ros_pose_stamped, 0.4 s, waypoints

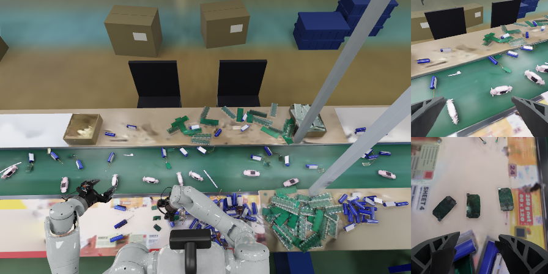R 292 151 62, -3 44 -90, 100 4 -2, 47. L 361 409 281, 76 -29 -57, -38 -93 -3, 79. Camera -89 -37 1340, 55 -2 -83, -2 -100 1
right_pose: {position: {x: 0.2922, y: 0.1510, z: 0.0619}, orientation: {x: -0.678, y: -0.699, z: -0.151, w: 0.172}}
right_gripper: {position: 0.0467}
left_pose: {position: {x: 0.3614, y: 0.4095, z: 0.2806}, orientation: {x: 0.869, y: -0.178, z: 0.455, w: 0.075}}
left_gripper: {position: 0.0788}

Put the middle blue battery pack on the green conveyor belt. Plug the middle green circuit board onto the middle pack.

right_pose: {position: {x: 0.2867, y: 0.1562, z: 0.0602}, orientation: {x: -0.666, y: -0.714, z: -0.146, w: 0.159}}
right_gripper: {position: 0.0456}
